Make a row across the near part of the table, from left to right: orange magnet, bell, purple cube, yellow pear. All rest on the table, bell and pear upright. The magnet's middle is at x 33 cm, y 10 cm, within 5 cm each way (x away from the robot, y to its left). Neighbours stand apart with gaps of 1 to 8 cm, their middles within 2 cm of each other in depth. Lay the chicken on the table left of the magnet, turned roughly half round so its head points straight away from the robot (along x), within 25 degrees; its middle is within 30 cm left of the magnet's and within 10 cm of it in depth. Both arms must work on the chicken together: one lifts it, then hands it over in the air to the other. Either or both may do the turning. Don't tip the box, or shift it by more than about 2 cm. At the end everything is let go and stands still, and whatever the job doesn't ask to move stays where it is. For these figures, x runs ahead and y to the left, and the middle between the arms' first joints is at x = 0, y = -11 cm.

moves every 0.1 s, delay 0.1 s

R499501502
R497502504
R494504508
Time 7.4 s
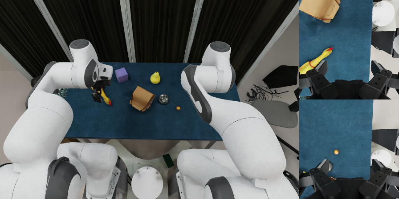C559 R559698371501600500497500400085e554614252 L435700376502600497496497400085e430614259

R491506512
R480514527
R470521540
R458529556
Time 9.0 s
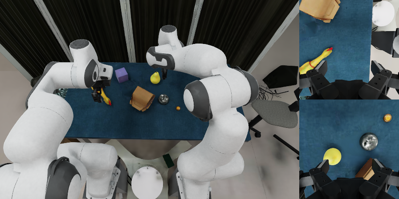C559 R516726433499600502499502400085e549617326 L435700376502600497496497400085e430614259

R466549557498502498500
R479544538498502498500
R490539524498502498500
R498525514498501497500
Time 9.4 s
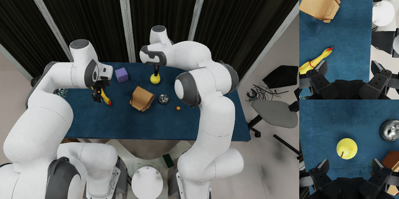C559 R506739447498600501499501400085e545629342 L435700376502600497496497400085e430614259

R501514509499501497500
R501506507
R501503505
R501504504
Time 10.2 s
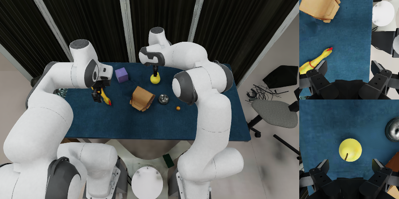C559 R506744450500600500498500400085e544633346 L435700376502600497496497400085e430614259

hold
hold
hold
hold
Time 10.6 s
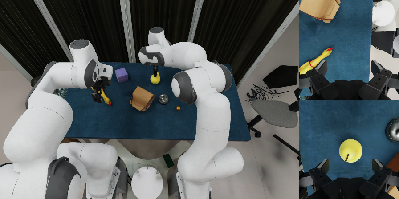C559 R506744450500600500497500400085e543634347 L435700376502600497496497400085e430614259

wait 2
R500507499
R500514499
R501526499
R501536499
R500542501
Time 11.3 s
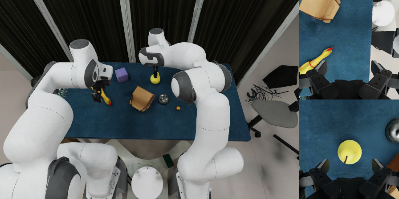C559 R506747450501600498497498400085e543635348 L435700376502600497496497400085e430614259

R500543502
R499534502
R499524503503500501500
R499512503503500501500
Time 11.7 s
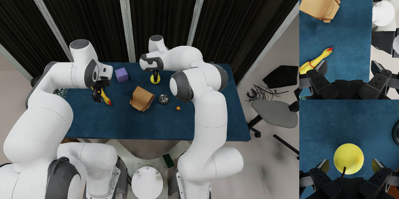C559 R507759449501600497498497400085e543640352 L435700376502600497496498400085e430614259

R499504503503500501500
R499500503503500501460
R499498503503500501460
R499498503503500501460
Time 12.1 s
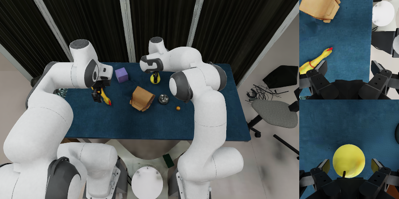C559 R506761449501600498498498400077e542641353 L435700376502600497496498400085e430614259

R499499501502500501460
R500499500502500501460
R500500500502500500460
R500500499501500500460
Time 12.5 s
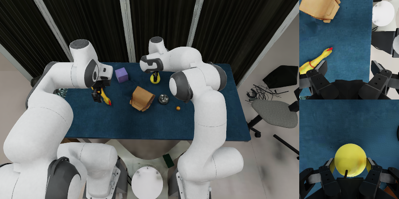C559 R506761450500600499498499400061e542641353 L435700376502600497496498400085e430614259

R501500498501500500460
R501500498
R501500497
R501500498
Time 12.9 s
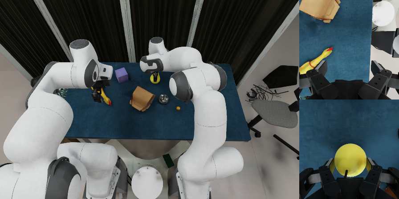C559 R506761451500600500498500400061e542641352 L435700376502600497496498400085e430614259

R501500498
R501500498
R501500498
R501500498
hold
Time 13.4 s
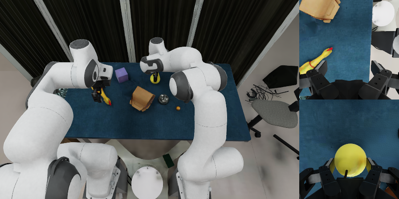C559 R506761450500600501498501400061e542640352 L435700376502600497496498400085e430614259

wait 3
R500492500
R500484500
R501462498
R501443496
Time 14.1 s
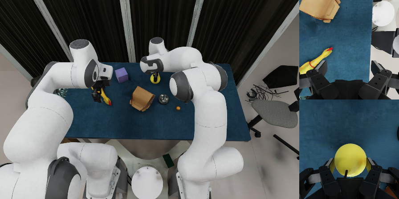C559 R506759450500600501498501400061e543639351 L435700376502600497496498400085e430614259

R506434481
R510433466
R514449449
R518465437497500502490
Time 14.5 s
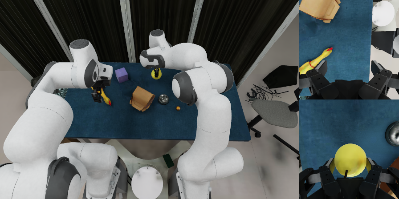C559 R508743447502600502498502400061e544631344 L435700376502600497496498400085e430614259

R516480442497500503490 L500501502
R512489452498500503490 L500502504
R509493457499500504490 L501506512500498500500
R507495457500499505490 L502510520500497500500
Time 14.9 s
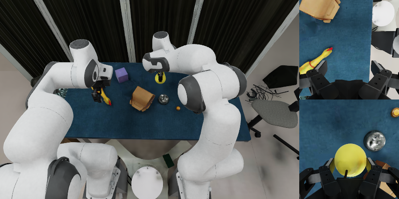C559 R514737432504600500497500400061e547620331 L435700376502600498496498400085e430614260

R510495442500499505490 L504521540500493500500
R513494428501498505490 L506532557500490500500
R515492416501498504490 L508542573499487501500
R515490410501498504490 L510549583497486501500
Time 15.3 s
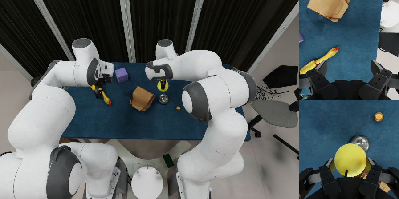C559 R518738419503600499496499400061e548615323 L435703382501600501499501400085e430612265

R512489420502498503490 L512552590496485500500
R508489433503498503490 L512554594497484500500
R504490451503498503490 L511554596497484500500
R501492465503497503490 L510554595498484500500
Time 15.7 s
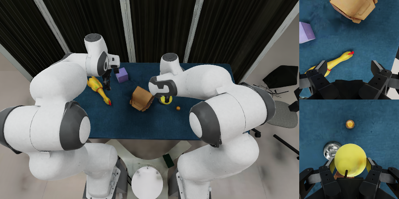C559 R522738393503600498495498400061e550608302 L438716407500600501514501401085e432607296

R499496461502497504490 L510553595498484500500
R499501452502497504490 L509553596499484500500
R499514445502497503490 L508554595499484501500
R500526442502497503490 L508556595499485501500
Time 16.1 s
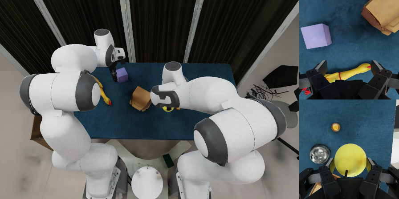C559 R524738382502600498495498400061e551607292 L441728428501600499527499404085e433611322

R499539458502498503490 L507557583500487502500
R498549474502498503490 L507557573500489502500
R496543491502498502490 L505550550500493502500
R493536501 L502543534501495502500
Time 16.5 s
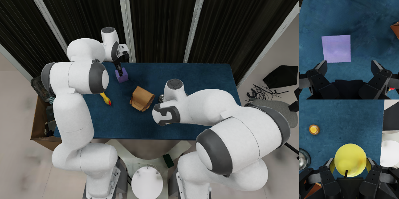C559 R526748366502600499497499400061e552607286 L443742450502600499539498408085e434624345

R491527507 L499527521501497503500
R492520511 L498514514501498503500
R493513512 L498504510502499503500
R493507512 L498500509502499503500
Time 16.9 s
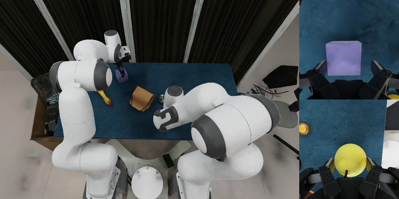C559 R526758364501600500498500400061e550607296 L444753456502600498542497409085e435632354

R492503512 L498501507502499503500
R492500513 L497502506501499503500
R492500513 L498503505
R492500513 L499503504
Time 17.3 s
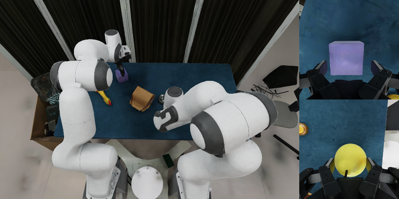C559 R526759364501600500498500400061e549607298 L444752457501600499542499409085e435633354

R493500511 L500503503
R495501507 L500502502
R497502504
R499501501
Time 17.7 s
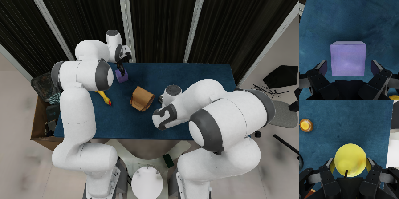C559 R524759367500600500498500400061e549608300 L444753458500600499543499410085e435633354

hold
hold
R501499499
R501499499
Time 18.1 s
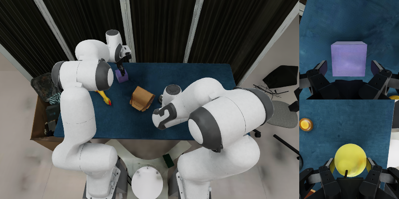C559 R524760367500600500498500400061e549608301 L444753458500600499543499410085e435634355

R501499499
R501499499
R501499499
R501499499
R501499499
R501499499500500500523 L500507499
R501499499500500500523 L500514499
R501491499500500500523 L500525500500501499500
R501483499500500500517 L500534501
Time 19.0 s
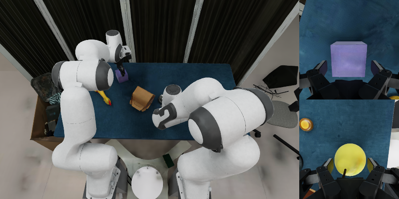C559 R524760367500600500498500400072e549608300 L444754458500600499543499410085e435634355

R503466500500500500509 L500533501
R505452500 L500527501500502499500
R516442511 L500516502
R526438523 L500507503
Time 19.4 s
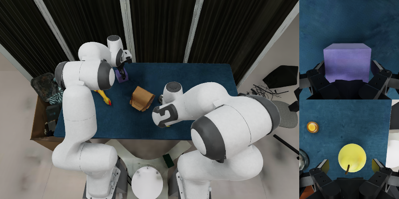C559 R525752368502600501497501400084e550607293 L444763457500600498543499410085e436638358

R540445537 L500499504501502500460
R550455546498499503500 L500496504501502500460
R552468548497498502500 L500497503501502500460
R550478546496498501500 L500498502501502500460
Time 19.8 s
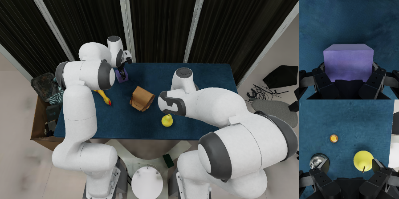C559 R534737377501600504496504400084e553607281 L444764458500600499543499410072e436638359

R537487536495497501500 L500499501500502499460
R525494527495497501500 L500499500500502499460
R512499516495497501500 L500499500500502499460
R504502509495496501500 L500499500500502499460
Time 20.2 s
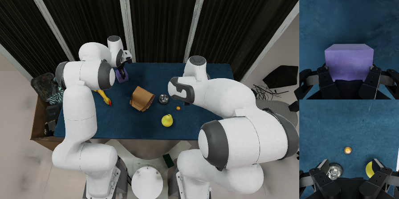C559 R549730389501600504495504400084e554606285 L444764458500600499542499409060e436638359

R501503504496496501500
R500502502496497501500
R500501501496497501500
R500501501496497501500
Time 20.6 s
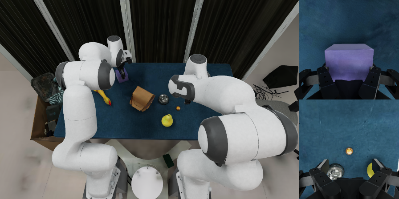C559 R549731390501600503495503400084e554606288 L444764458500600499541499409060e436638359

R500501502497497501500
R500501502
R499501501
R498501500
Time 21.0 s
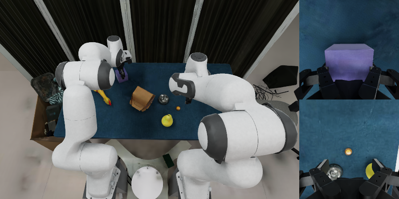C559 R550731391501600500498500400084e555606289 L444764458500600499541499409060e435638359

R497500499
R497500499
R498499499
hold
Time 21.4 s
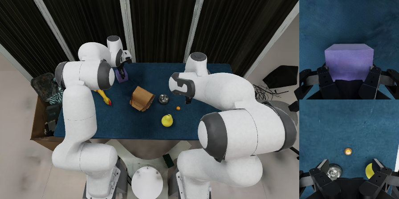C559 R550731391500600500499500400084e555606290 L444764458500600499541499409060e435638359

hold
hold
hold
hold
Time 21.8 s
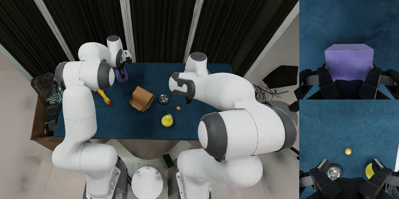C559 R550731391500600500499500400084e555606290 L444764458500600499541499409060e435638359

hold
L500491500
L500482500
L500463496
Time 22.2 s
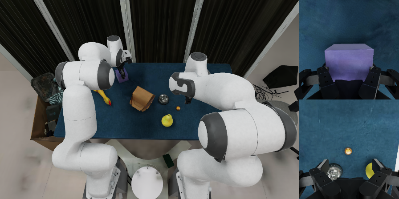C559 R549731391500600500498500400084e555606290 L444763459501600499541499409060e435638358

L499446492
L500437469499502501490
L500434448498505501490
L501444423498507501490
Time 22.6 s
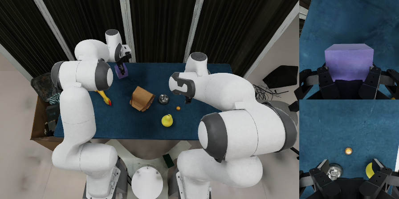C559 R549731391500600500498500400084e555606290 L445750458501600501540501408060e435631352

L500455405497508501490
L500465394497509501490
L499472389498510501490
L499474389499510501490
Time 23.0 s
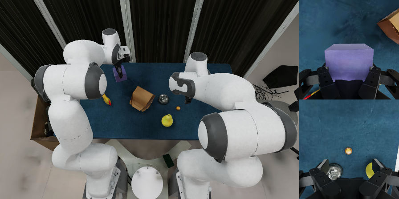C559 R549731391500600500498500400084e555606290 L446736437501600499532499405060e434617333

L500475392501510500490
L505475395502510500490
L511476397503510500490
L526478404503510500490
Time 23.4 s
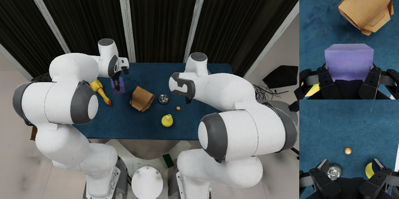C559 R549731391500600500498500400084e555606290 L447730408500600497522497402060e434608308

L540481409503511500490
L557485421502511501490
L568489432501510501490
L576497446500508501490
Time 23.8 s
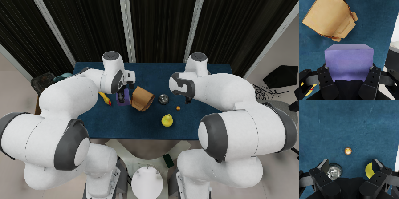C559 R549731391500600500498500400084e555606290 L460724385501600500509500400060e433607284

L581504456499507501490
L576522465499505501490
L571537472498504501490
L554561483
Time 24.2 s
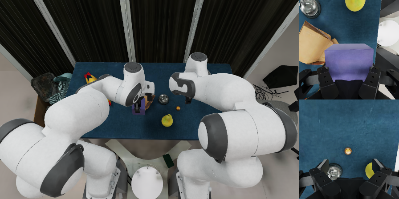C559 R549731391500600500498500400084e555606290 L483725371500600501498501400060e433608278

L540581490
L523589495497498500490
L512590498497498501490
L506572501497498501490
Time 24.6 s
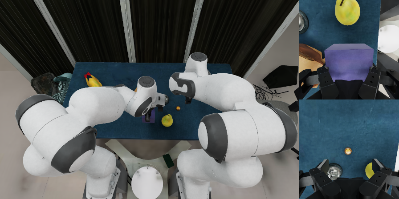C559 R549731391500600500498500400084e555606290 L494744366500600502496502400060e440607293

L505554503498498500490
L506536504
L507525505
L506515506
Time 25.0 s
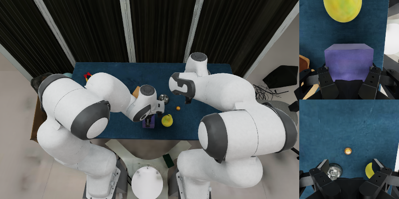C559 R549731391500600500498500400084e555606290 L494759366500600499496499400060e445609310

L505510505
L503507505
L502506505
L502506505
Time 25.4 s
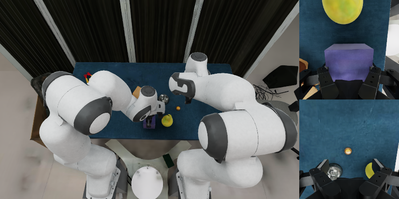C559 R549731391500600500498500400084e555606290 L495761366500600499496499400060e446610313

L502506505
L502506504
L502505502
L502503501
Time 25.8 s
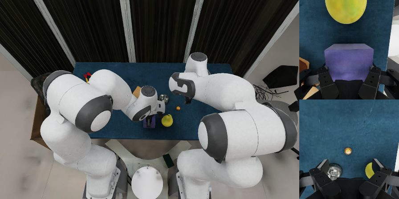C559 R549731391500600500498500400084e555606290 L495762367500600500497500400060e446610315

hold
hold
hold
L500498499
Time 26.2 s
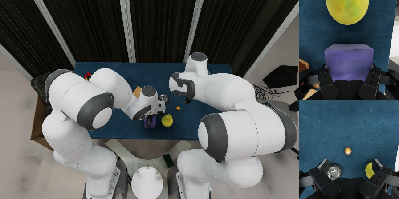C559 R549731391500600500498500400084e555606290 L495763367500600499497499400060e446611317

L500498499
L500498499
L499498499
L499498499
L499498500
L499498500
R504500497 L499498500500500500525
R508500494 L499498500500500500525
R521500485 L498491499500500500525
R535499476 L498484499500500500518
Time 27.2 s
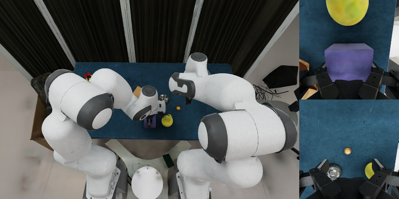C559 R550731390500600499498499400084e555606289 L496762367500600500497500400071e446611316

R545498470 L499467499499500501510
R550497466 L499453498
R541496470 L507449511
R532496476 L515449524
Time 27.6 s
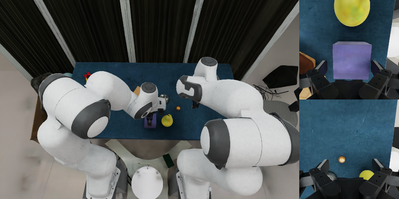C559 R559732384499600499497499400084e556606284 L496757369500600500500500400085e445609310

R520496485 L526464543
R512497491501498497500 L535480557497502500500
R509498495500498497500 L539499569496502500500
R508498496 L542514577495501501500
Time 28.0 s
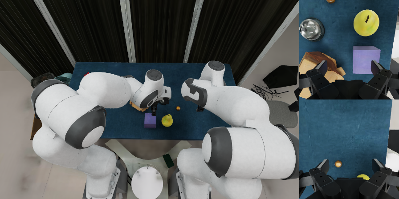C559 R565731379498600500497500400084e556607278 L503740381500600505498505400085e444609306

R508499497 L543528578494500501500
R508499498 L544536578493500501500
R507499498 L537543563493500501500
R505499498 L531547549494499501500
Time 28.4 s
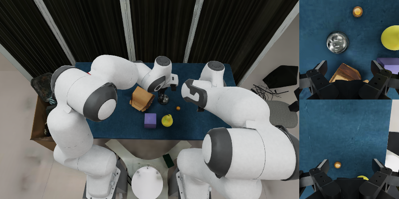C559 R566731378500600500498500400084e556607277 L514743402501600504497504400085e448615326

R503499498 L521545529495499501500
L514541515496500502500
L509528508497500501500
L506516506
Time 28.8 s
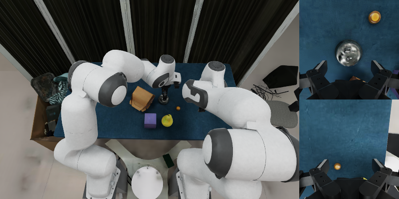C559 R567731378500600500499500400084e556607277 L519755410500600500498500400085e453624340

L505507506
L504503506
L503503505
L503504503
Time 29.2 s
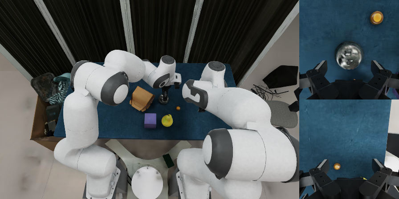C559 R567731378500600500499500400084e556607277 L520757411500600500498500400085e454626342

L502505502
L502505501
L502503501
hold
